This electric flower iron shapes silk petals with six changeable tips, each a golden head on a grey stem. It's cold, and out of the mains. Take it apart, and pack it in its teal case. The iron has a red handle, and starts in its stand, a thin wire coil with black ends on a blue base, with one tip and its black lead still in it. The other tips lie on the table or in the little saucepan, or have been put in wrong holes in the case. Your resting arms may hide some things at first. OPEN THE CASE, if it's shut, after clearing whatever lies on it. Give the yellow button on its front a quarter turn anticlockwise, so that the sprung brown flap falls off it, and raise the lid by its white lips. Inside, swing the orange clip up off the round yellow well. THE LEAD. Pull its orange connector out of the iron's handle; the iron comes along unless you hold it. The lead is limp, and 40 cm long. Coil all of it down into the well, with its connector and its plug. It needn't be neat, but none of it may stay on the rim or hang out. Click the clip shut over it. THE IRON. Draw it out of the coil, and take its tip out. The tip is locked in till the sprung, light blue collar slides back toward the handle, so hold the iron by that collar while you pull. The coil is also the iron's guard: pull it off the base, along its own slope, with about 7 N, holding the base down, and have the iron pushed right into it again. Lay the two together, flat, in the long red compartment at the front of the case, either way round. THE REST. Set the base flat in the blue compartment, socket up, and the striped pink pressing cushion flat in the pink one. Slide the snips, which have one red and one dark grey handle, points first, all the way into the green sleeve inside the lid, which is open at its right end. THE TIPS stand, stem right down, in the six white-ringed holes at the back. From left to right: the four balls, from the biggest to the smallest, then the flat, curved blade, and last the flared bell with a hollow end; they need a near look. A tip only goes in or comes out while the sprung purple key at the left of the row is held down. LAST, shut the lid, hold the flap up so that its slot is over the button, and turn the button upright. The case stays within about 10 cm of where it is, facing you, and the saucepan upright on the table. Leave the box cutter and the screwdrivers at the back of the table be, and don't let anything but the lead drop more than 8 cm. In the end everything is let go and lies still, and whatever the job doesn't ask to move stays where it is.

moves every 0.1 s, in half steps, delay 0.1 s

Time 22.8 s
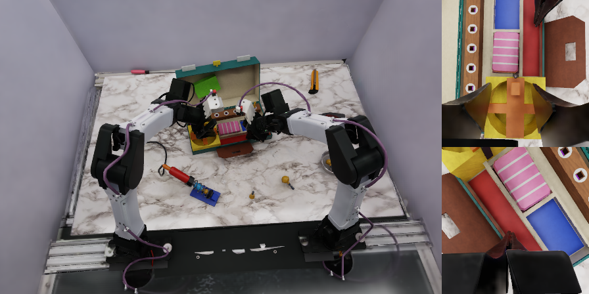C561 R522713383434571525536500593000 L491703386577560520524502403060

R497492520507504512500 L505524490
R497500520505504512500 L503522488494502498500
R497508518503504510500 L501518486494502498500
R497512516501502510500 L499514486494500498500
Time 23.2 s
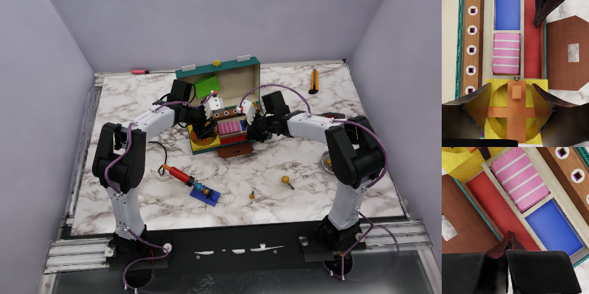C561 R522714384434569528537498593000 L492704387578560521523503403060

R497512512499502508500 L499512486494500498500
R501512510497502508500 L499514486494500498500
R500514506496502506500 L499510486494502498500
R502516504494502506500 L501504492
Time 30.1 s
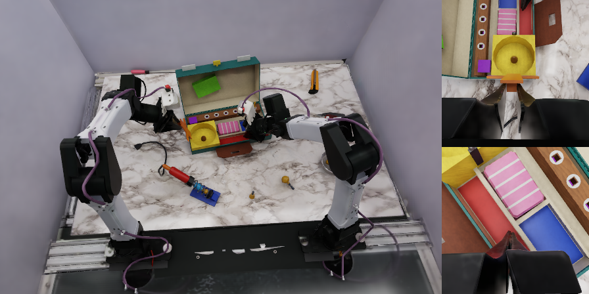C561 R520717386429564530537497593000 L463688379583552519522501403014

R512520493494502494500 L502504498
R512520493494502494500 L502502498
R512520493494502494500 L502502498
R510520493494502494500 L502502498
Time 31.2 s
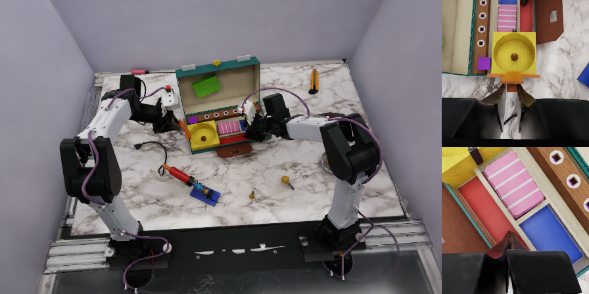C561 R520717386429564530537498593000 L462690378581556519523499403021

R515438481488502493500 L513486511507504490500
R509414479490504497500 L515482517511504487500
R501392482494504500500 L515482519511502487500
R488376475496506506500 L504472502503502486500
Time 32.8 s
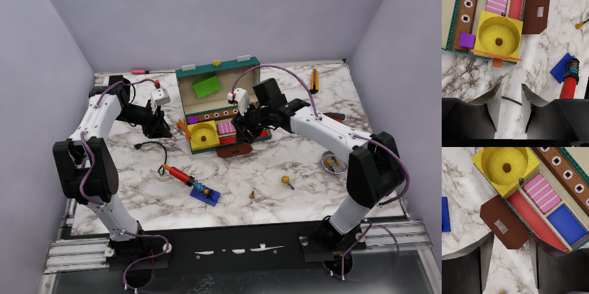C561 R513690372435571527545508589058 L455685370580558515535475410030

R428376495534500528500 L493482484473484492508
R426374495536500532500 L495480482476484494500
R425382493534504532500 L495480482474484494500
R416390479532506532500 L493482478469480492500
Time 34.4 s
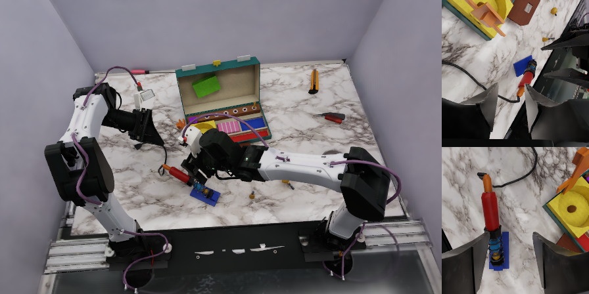C561 R476689341427559534542500591065 L449682359581558511555433451039

R431458490516504537500 L490492463462480496500
R436460496514502533500 L489494459458480497500
R438460502512502533500 L489496455454478497500
R446462507512502529500 L489496449448474495500
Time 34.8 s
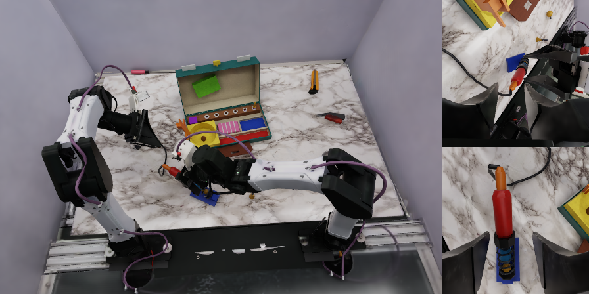C561 R471697337426557535542499591065 L448681356581558510557425466039

R454470505510500525500 L487498447446472496500
R456462509510500525500 L489498447446472496500
R453454513510500527500 L489498449448472495500
R451448515510500529500 L491500452452474497500
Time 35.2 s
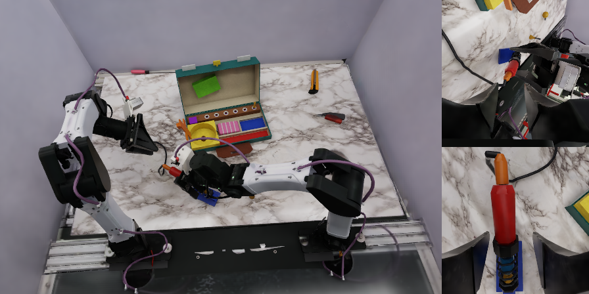C561 R469704336426558535542499591065 L445682351581558508558419490039

R451448513510500529500 L491502456454474497500
R455438513510500529500 L494508468466478498500
R459430513510500529500 L497510478476482500500
R461424511510500527500 L503512482486490501500
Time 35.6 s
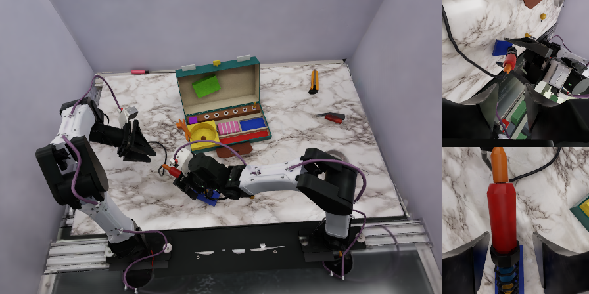C561 R468708337426558535542499591065 L444684347582557507556418512039

R461424511510500527500 L507510486492494503500
R463424510510500527500 L509508485
R463424510510500527500 L511506483496500502500
R465426510510500525500 L511504483
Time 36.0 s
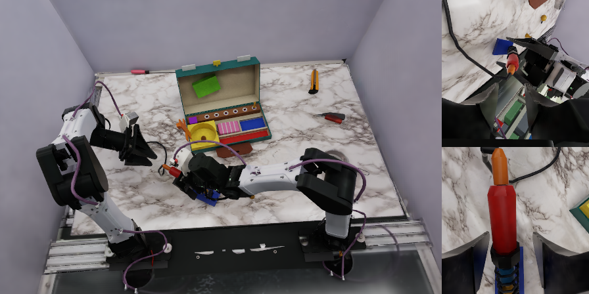C561 R467707337426557535542499591065 L444687345582557507555418518039

R468434508510500523500 L511506483
R474440506507500520500 L511502485498502500500
R478448505507500516500 L509498487
R486460505505500510500 L507494490
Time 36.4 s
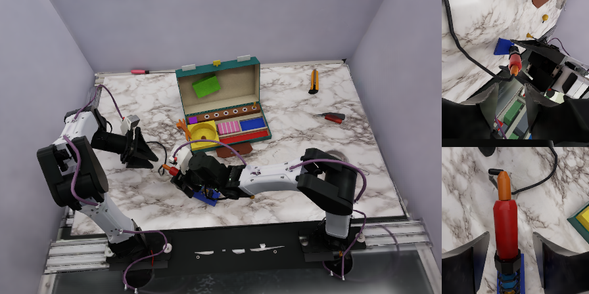C561 R464703337422550536542500591065 L445689344582557506555418518039

R494478502 L507492490
R502498502 L507492490
R506514500 L507492490
R506516498 L507492490
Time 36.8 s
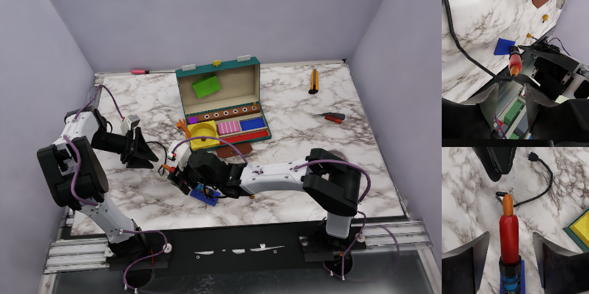C561 R462697338419545537542500591065 L445689344582557506555418518039

R506516498 L505492492
R506516498 L504496494
R506516498 L502498496
R506514498
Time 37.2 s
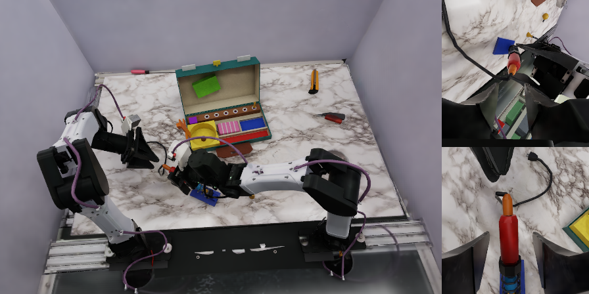C561 R462697338419545538542500591065 L446688344582557507555418516039

R504514498
R504512498
R502510500
R502508500
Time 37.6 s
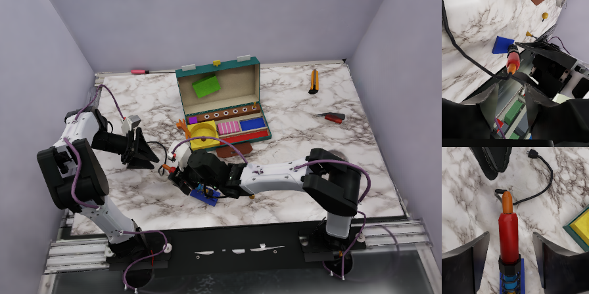C561 R463698338420546537542500591065 L446688343582557506555418518039

R502508500
R502506500
R500506500
R500506500
R500506500
R500506500
R500506500
R500506500
R500504500
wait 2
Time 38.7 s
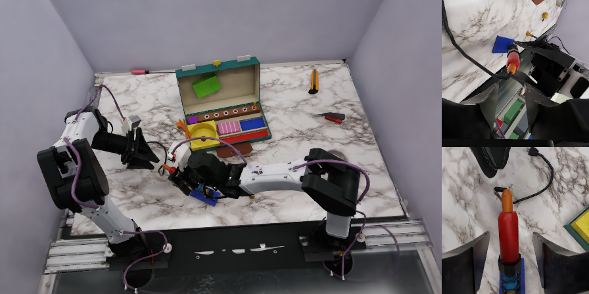C561 R463699338420547537542500591065 L446688343582557506555419518039

hold
R500500500500500502460 L515512509502498500500
R500500500500500502460 L525520514502496500500
R500500500500500502460 L525520516504494500500
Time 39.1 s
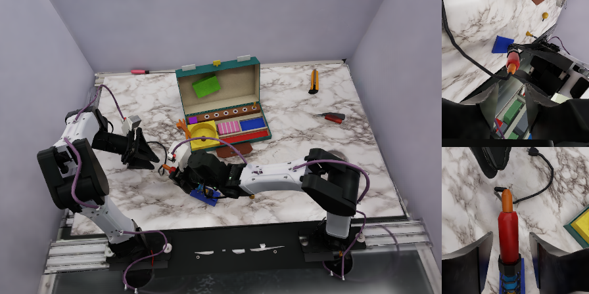C561 R463699338420547537542500591041 L447688343582557505555419519039

R500500500500500500473 L525518518506494500500
R500500500500500500474 L523512521510494499500
R500500500500500500475 L525508518512496499500
R500500500500500500475 L523502515512496497500
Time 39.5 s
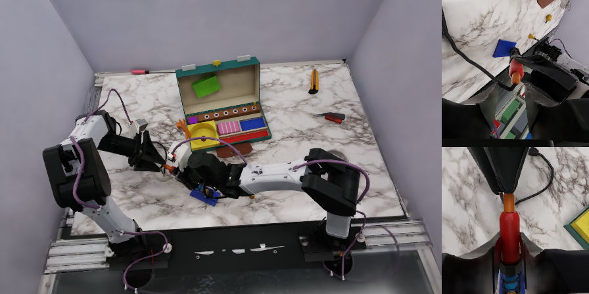C561 R463699338420547537542500591026 L450693343581558504556420521039

L521498513510498497500
L519496509510498495500
L520496507508498495500
L520496503508500495500
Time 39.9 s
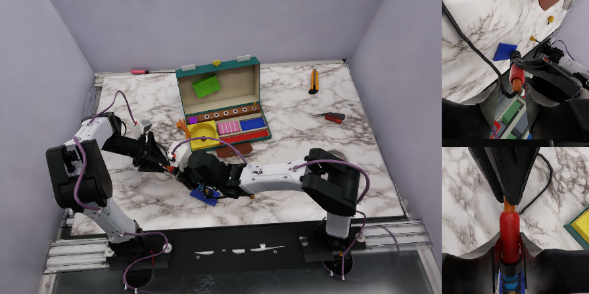C561 R463699338420547537542500591026 L453695343581559503557421521039

L518494505510500495500
L512490507510498495500
L509488509510498495500
L505486510510498495500
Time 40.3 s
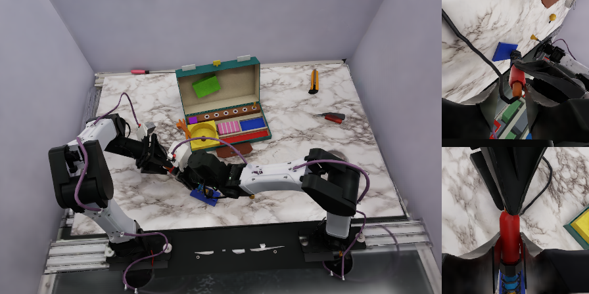C561 R463699338420547537542500591026 L455696342581559502558421521039

L505486512512498495500
L505486510512498495500
L505486510512498495500
L505488510510498495500
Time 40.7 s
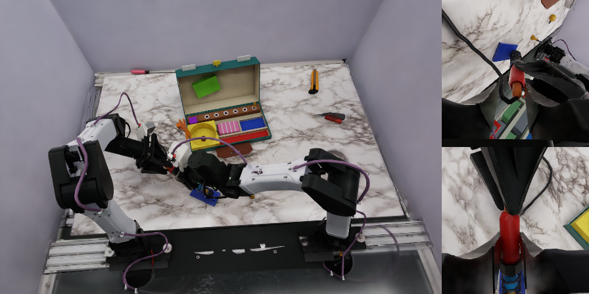C561 R463699338420547537542500591026 L455696343580559503558421521039

L505490508508498493500
L505492508504498494500
L504492506502498494500
L504494504
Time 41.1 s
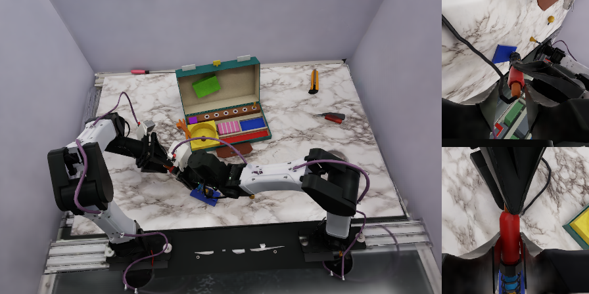C561 R463698338420547538543499590026 L455695343581559505557420518039

L504494502
L502494502
L502496500
R500502496
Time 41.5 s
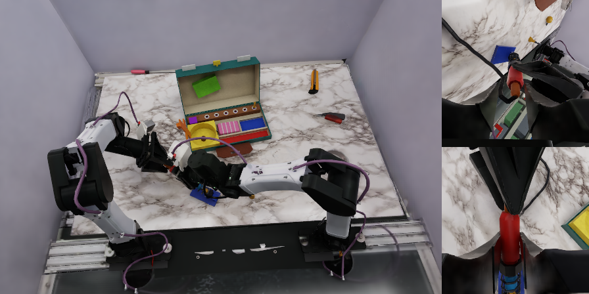C561 R463698339421547539544499590026 L455695344581558505556419518040

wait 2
L502498500500500498460
L502498500500500498460
R500502494 L502496500500500498472
R500502494 L502496500500500498472
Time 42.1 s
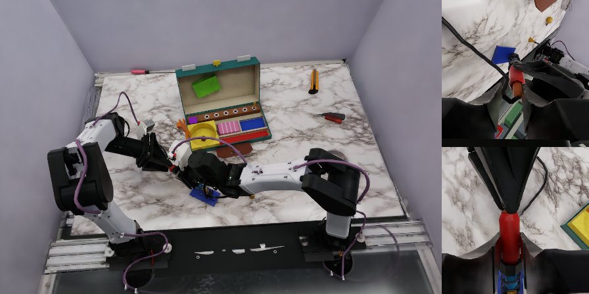C561 R463698339421547539544499590026 L455695344581558506556419518029

R500502494 L502496500500500498472
R500502494 L496488496496500504490
R500502494 L490480495495500508490
R500502494 L486470497497500512490
R500502494 L482460501501500516490
R502504496 L480452505503498518490
R506510494 L478450507505498518490
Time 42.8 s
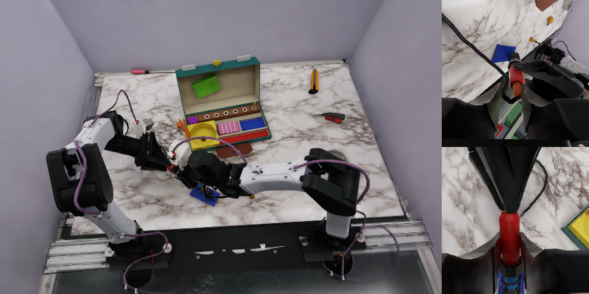C561 R462697339419544539544499590026 L454693344580560506559421517029

R510518493495498492490 L479448509505498518490
R513526491495498490490 L479448511505496518490
R515534491495498488490 L479448511505496518490
R517540491495498486490 L477446516507496518490
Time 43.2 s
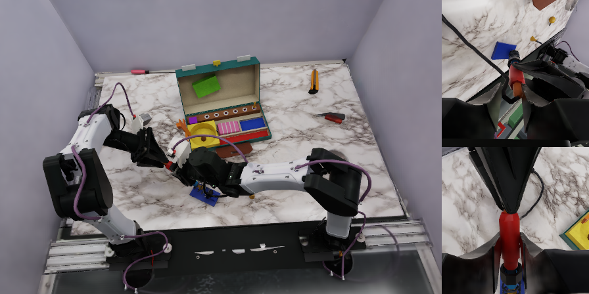C561 R460692340417539540543500590026 L453688344576564506563424515029

R519548491495500482490 L475444518509496519490
R523556490493500480490 L477440520511494519490
R527564488492500476490 L480438527519494519490
R531572486490500475490 L480434535525494516490
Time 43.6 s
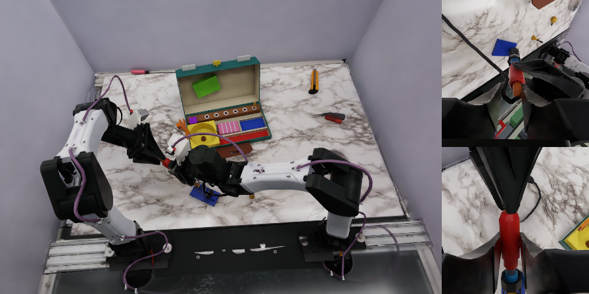C561 R458688340415534540543501590026 L451683345573568506567427514029

R535582486490500471490 L482444533523496515490
R537590484490500469490 L484454531521494511490
R539598479488498465490 L486464529517494509490
R539600479488498465490 L488468527516494507490
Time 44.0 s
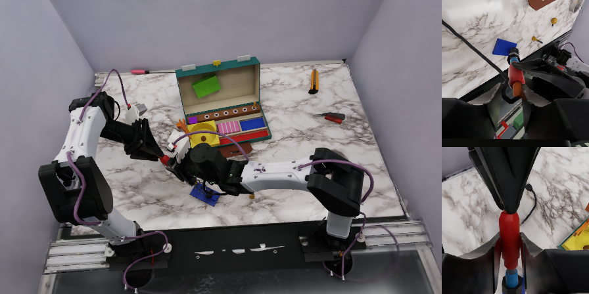C561 R458685341414530541544502590026 L450680346571570508570429512029

R539600479488498465490 L488468527516494507490
R539600479488498465490 L488468527516494507490
R539602479488498463490 L488470527516494507490
R541608477487498461490 L489478523514496505490
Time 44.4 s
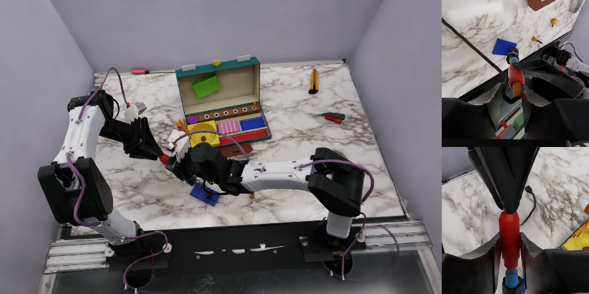C561 R458685341414531541543502590026 L450678347569571510571430511029

R533592480490498469490 L497494510506498502490
R503502510504506500490 L493532492490502505490
R499484516504510504490 L491548491484504507490
R499484516504510504490 L489548491484504507490
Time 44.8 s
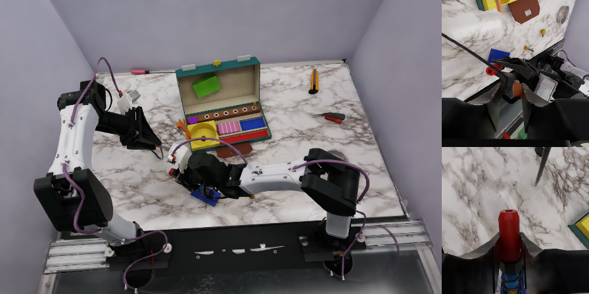C561 R463700336419548534539501592026 L450670350570568521569428505029

R501488516504510504490 L489544491487504509490
R499486516504510504490 L490530493493504509490
R501486516504510504490 L494514494499504508490
R501488516504510504490 L496504498
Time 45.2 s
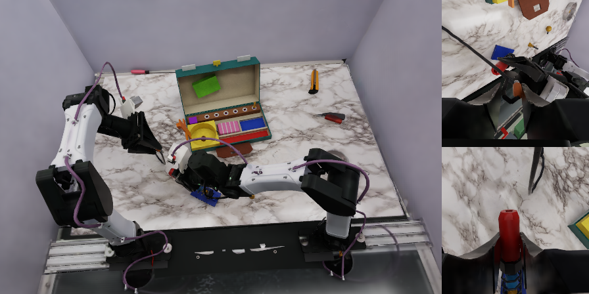C561 R463700336419548534539501592026 L449675349569571515570429510029

R501488514504508504490
R499488514504508504490
R499488514502508504490
R499488514502506504490
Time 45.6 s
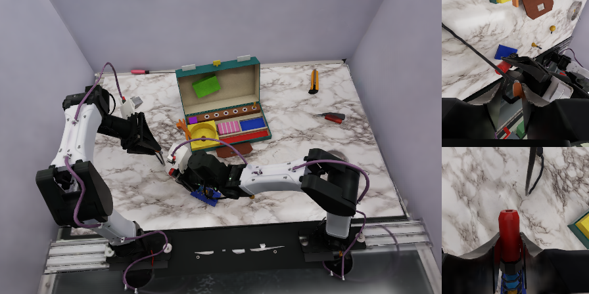C561 R463700336420548535540500592026 L449676349568572515572431509029

R499488512502506504490
R499488512502504504490
R499490512
R499490510
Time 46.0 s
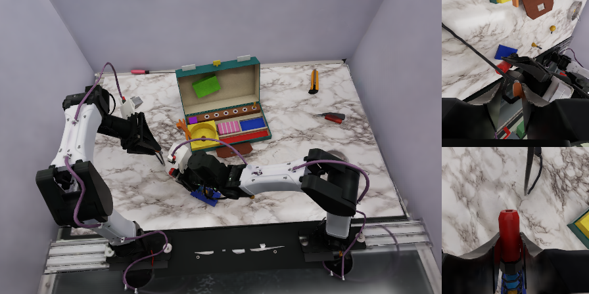C561 R463700337420548536541501591026 L449676349568572515572431509029

R499490510
R499490510
R499490508
R498490506
R496490504
R498490504
R498492502
R496492502
R496492502
R498492502
R498492502
R498492502
R498492502
R498492502
R498492502
R498492500
R498494500502500502523 L495478520516498505490
R498494502502500502523 L489458541533496510490
R496494500502500502521 L486434555547494513490
